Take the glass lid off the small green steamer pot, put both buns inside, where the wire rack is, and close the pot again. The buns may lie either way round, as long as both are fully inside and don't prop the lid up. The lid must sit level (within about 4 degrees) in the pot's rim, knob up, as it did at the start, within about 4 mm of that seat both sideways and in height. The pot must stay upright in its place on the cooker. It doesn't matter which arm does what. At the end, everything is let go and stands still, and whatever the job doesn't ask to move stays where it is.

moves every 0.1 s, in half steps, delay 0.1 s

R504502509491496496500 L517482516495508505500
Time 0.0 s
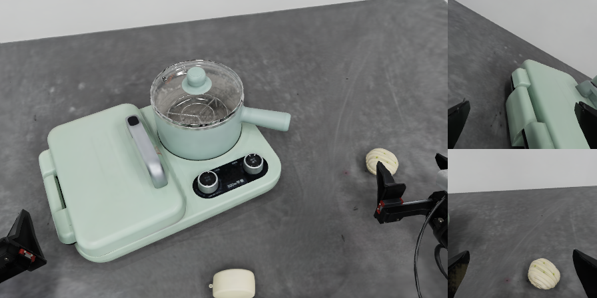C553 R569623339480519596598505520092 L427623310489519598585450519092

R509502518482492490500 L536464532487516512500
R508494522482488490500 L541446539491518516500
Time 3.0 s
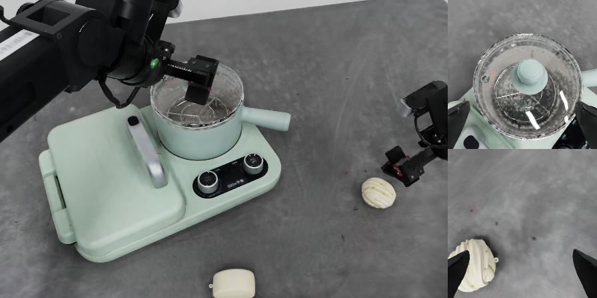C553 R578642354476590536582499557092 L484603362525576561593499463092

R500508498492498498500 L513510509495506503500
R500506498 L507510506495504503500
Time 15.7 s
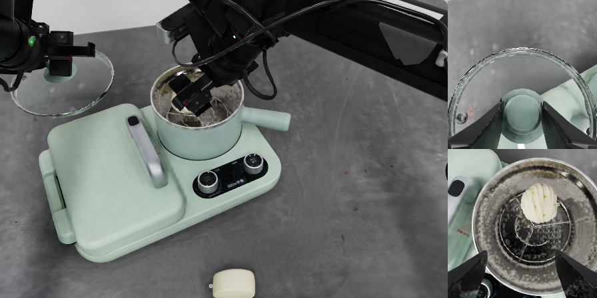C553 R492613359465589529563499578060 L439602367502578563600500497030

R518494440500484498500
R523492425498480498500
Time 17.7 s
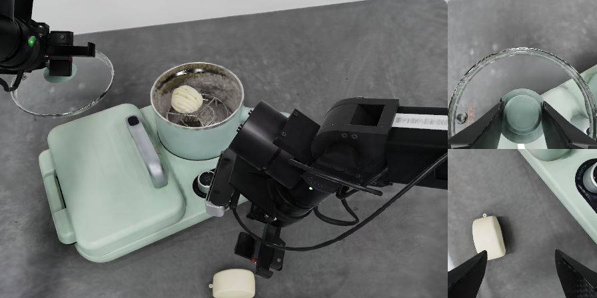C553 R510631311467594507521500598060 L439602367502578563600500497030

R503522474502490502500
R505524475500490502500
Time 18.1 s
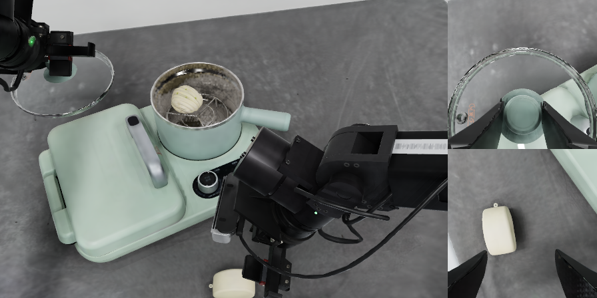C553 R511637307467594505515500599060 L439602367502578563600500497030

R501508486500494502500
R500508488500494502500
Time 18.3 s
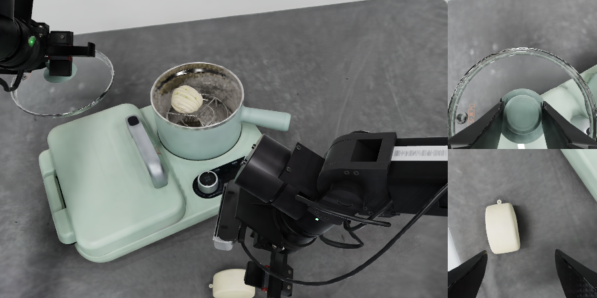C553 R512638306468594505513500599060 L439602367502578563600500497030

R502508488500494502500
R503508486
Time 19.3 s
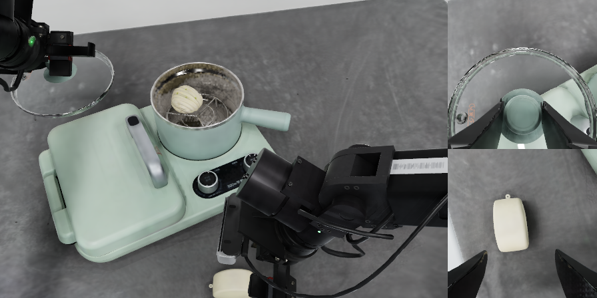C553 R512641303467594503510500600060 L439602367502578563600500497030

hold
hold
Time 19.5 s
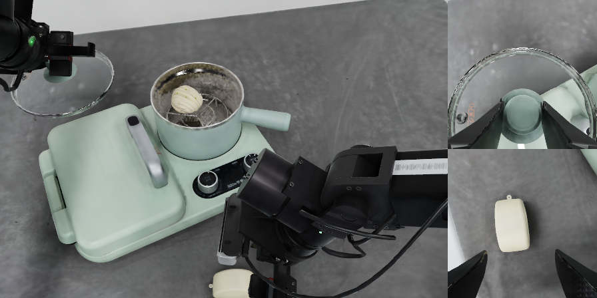C553 R512640303467594503510500600060 L439602367502578563600500497030

hold
R484518497500494500510
R473532494500490500510
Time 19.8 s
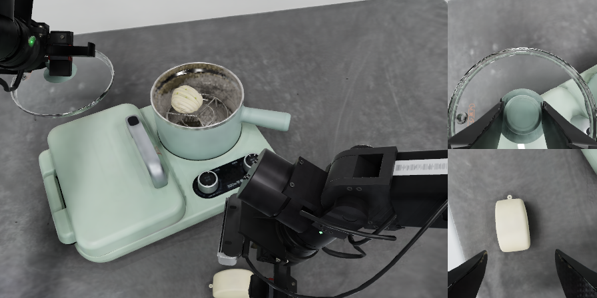C553 R512641303467594503509500600062 L439602367502578563600500497030

R469536494500488500506
R480520498502490500500
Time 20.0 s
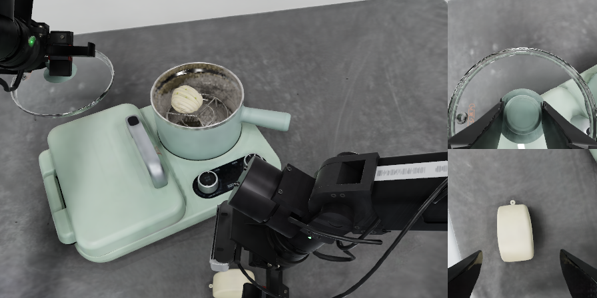C553 R509645302467594501505501600070 L439602367502578563600500497030

R482514498502492500500
R482516498502492500500
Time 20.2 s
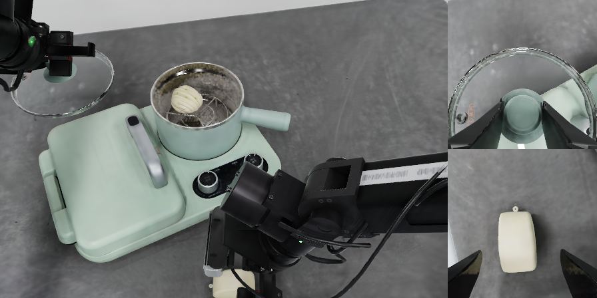C553 R507646302467594501503500600070 L439602367502578563600500497030

R482516498500492500500
R484512499500494502500
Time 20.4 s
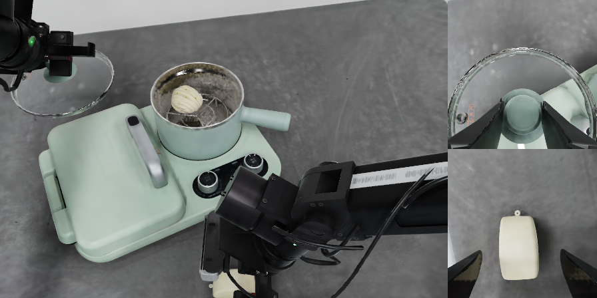C553 R506648301467595500502500600070 L439602367502578563600500497030

R486510497
R486512499502494500500
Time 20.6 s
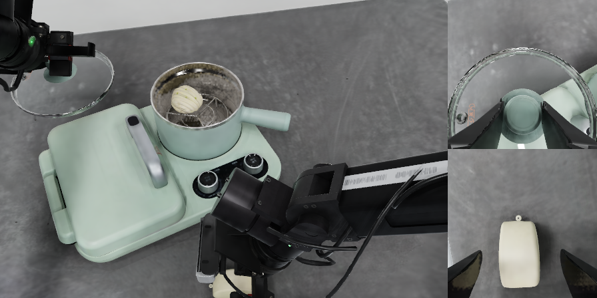C553 R504649301467594500500500600070 L439602367502578563600500497030

R488512498500494500500
R488512500
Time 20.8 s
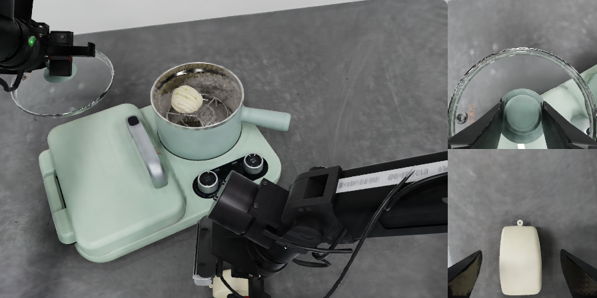C553 R504650301467594499499500600070 L439602367502578563600500497030

R490506500
R494502501
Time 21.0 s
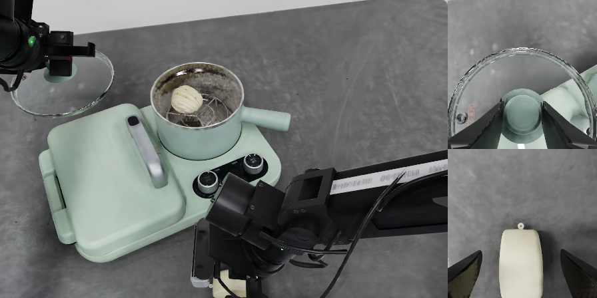C553 R503651301467594499498501600070 L439602367502578563600500497030

hold
hold
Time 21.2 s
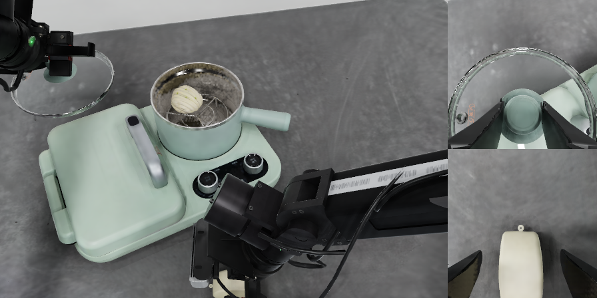C553 R503651301467594499498501600070 L439602367502578563600500497030

hold
hold
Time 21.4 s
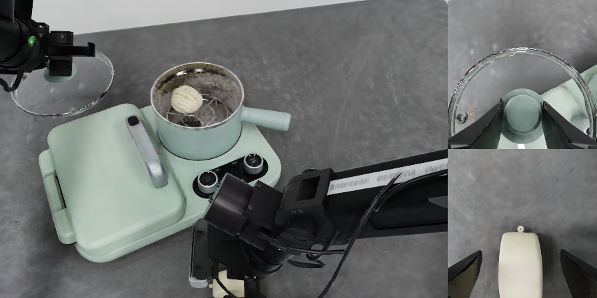C553 R503651301467594499498501600070 L439602367502578563600500497030

R500500500500498500460
R500500500500498500460
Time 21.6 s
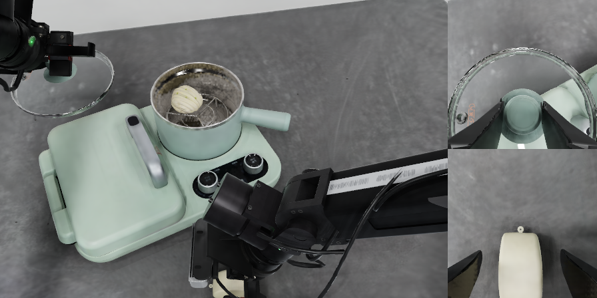C553 R502651301467594499497500600064 L439602367502578563600500497030

R500500500500500500460
R502500500500500500462
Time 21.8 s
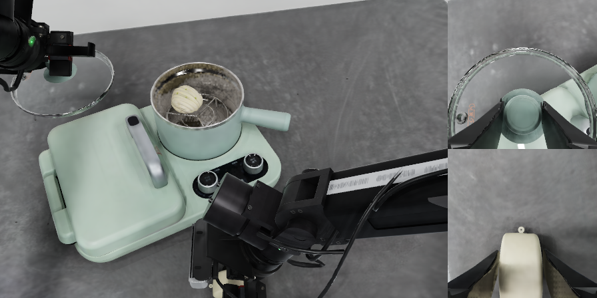C553 R502651301467594498497501600027 L439602367502578563600500497030

R502500500500500500474
R502500500500500500476
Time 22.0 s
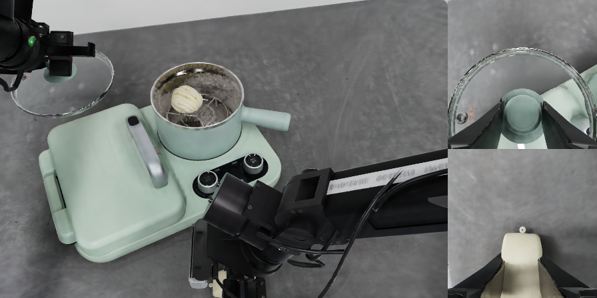C553 R502651301467594498497501600025 L439602367502578563600500497030

R502500500500500500476
R502500500500500500476
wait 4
R496458522502514500490
R493414545502528502490
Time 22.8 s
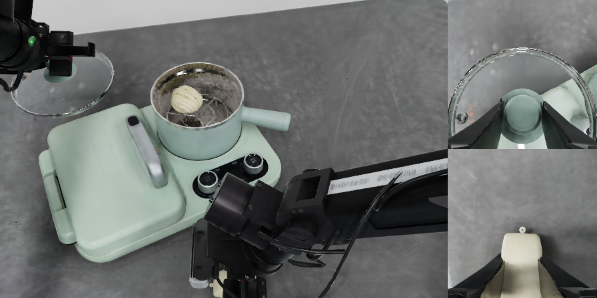C553 R503650301467594499497501600025 L439602367502578563600500497030

R490390567504538503490
R498396573500538500490
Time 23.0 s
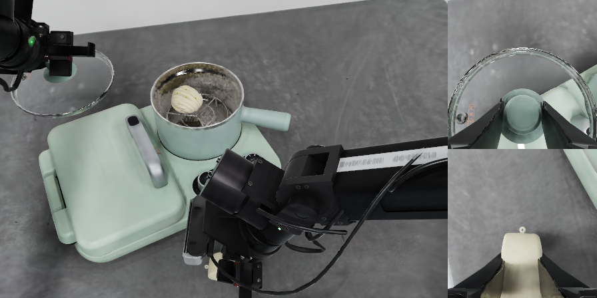C553 R500641306464593503506500600025 L439602367502578563600500497030

R501410578498538498490
R497416585500538498490
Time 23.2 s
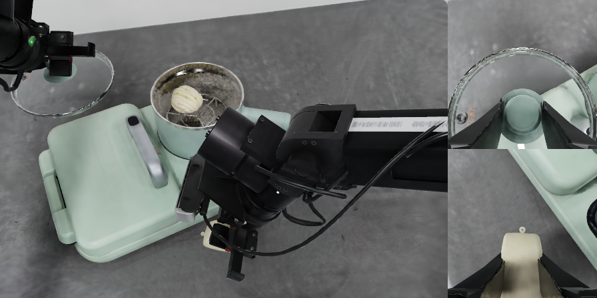C553 R499628316463592508521500598025 L439602367502578563600500497030

R495430595500538498490
R494438603500540498490
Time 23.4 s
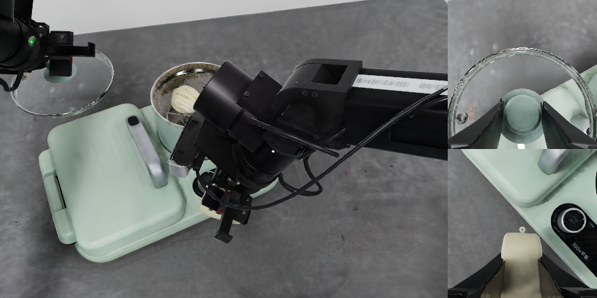C553 R498622322463592512529499596025 L439602367502578563600500497030

R496456593500534498490
R496472579500528498490
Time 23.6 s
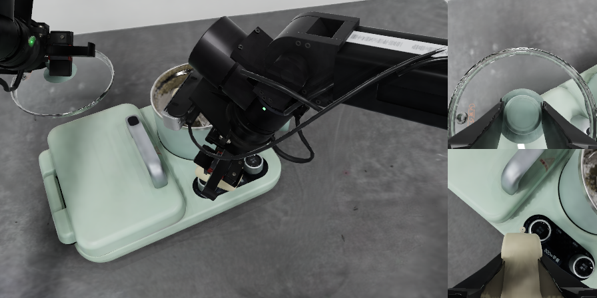C553 R497616332464592517540499592025 L439602367502578563600500497030

R496480571498524500490
R498486551498518500490
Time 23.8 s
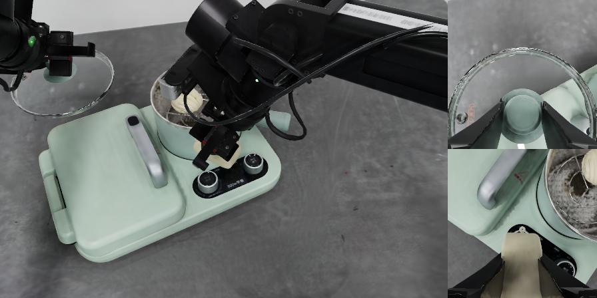C553 R496612341466592520549499587025 L439602367502578563600500497030

R498490553500518500490
R494492562500520498490
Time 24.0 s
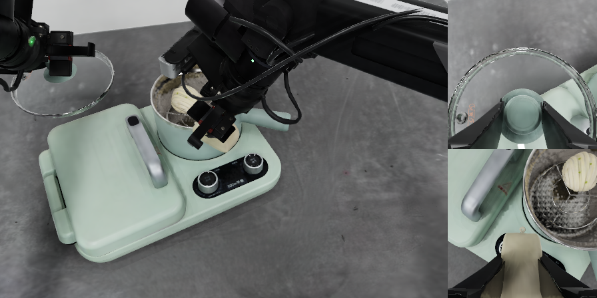C553 R495611345466592521553500585025 L439602367502578563600500497030

R491492576500524500490
R497498556500520498490
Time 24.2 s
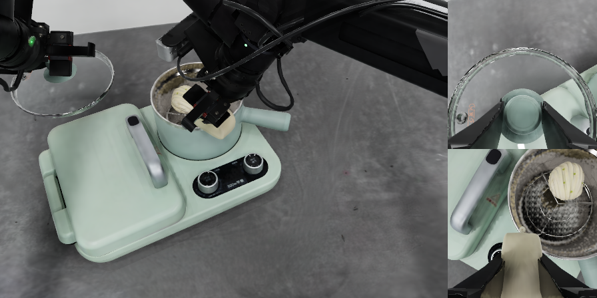C553 R494610351466591523557500582025 L439602367502578563600500497030

R499502547500516498490
R496502540498514498490
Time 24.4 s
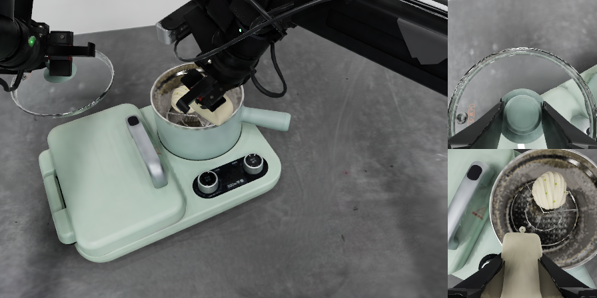C553 R493609356468591525561500579025 L439602367502578563600500497030

R498504542500514498490
R500506533500514498490
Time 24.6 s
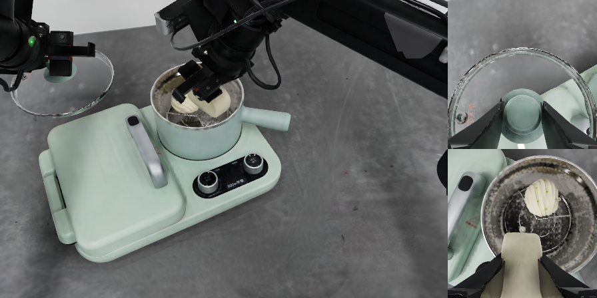C553 R493609361468591527565500576025 L439602367502578563600500497030

R501504527500510498490
R500504522500508498490
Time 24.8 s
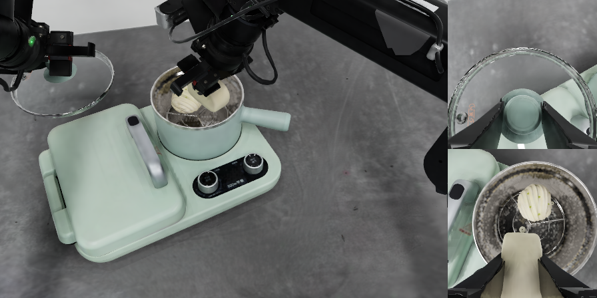C553 R492609363469591527566500575025 L439602367502578563600500497030

R500504520498508498490
R500506518498508498490
